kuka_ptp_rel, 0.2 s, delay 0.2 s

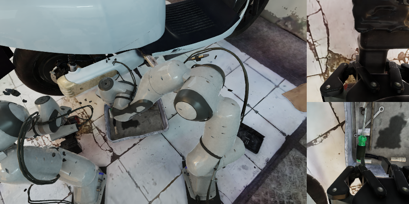R joints 19 17 33 -126 -31 146 -25, 372 150 127, 19 4 -98, -97 -16 -19, 47. L joints -24 -12 59 -170 28 151 -18, 239 432 44, -17 -4 -98, -40 92 3, 57. Camera -180 -39 1113, 51 -3 -86, -7 -100 0

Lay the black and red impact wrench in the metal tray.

R: PTP_REL {A1 -0.13, A2 0.05, A3 0.12, A4 0.02, A5 -0.08, A6 -0.03, A7 0.05}
R: GRIP(47.2)
L: PTP_REL {A1 -5.01, A2 3.44, A3 3.70, A4 0.29, A5 -5.58, A6 3.42, A7 3.87}
L: GRIP(16.4)
